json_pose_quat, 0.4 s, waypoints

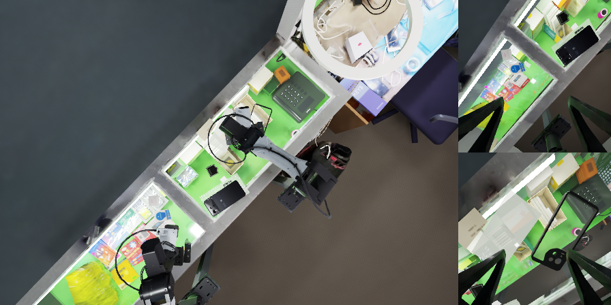R 326 -307 63, 21 -19 -96, -60 -80 3, 97. L 235 151 199, 21 -24 -95, -76 -64 0, 98. Camera 269 -172 1321, 3 -3 -100, -72 -69 0
{"right": {"position": [0.326, -0.307, 0.063], "rotation": [0.057, 0.940, -0.310, 0.132], "gripper": 0.097}, "left": {"position": [0.235, 0.151, 0.199], "rotation": [0.067, 0.895, -0.416, 0.147], "gripper": 0.098}}

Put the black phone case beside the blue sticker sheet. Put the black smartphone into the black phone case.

{"right": {"position": [0.298, -0.342, 0.060], "rotation": [0.125, 0.829, -0.510, 0.193], "gripper": 0.098}, "left": {"position": [0.214, 0.030, 0.127], "rotation": [0.069, 0.760, -0.641, 0.083]}}
